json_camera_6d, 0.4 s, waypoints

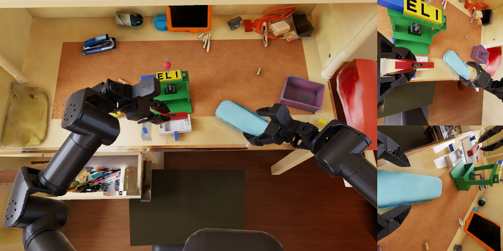R 212 -9 996, -62 -18 77, 55 -80 26, 89. L -76 -34 912, 60 21 77, 9 94 -33, 19. Camera 974, 0 -33 -94
{"right": {"position": [0.212, -0.009, 0.996], "rotation": [-0.568, -0.577, -0.587, 0.546, -0.798, 0.256], "gripper": 0.089}, "left": {"position": [-0.076, -0.034, 0.912], "rotation": [0.792, -0.270, -0.548, 0.092, 0.939, -0.330], "gripper": 0.019}}

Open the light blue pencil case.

{"right": {"position": [0.209, -0.011, 1.004], "rotation": [-0.570, -0.576, -0.586, 0.550, -0.797, 0.249], "gripper": 0.082}, "left": {"position": [-0.076, -0.034, 0.912], "rotation": [0.792, -0.270, -0.548, 0.092, 0.940, -0.330], "gripper": 0.000}}
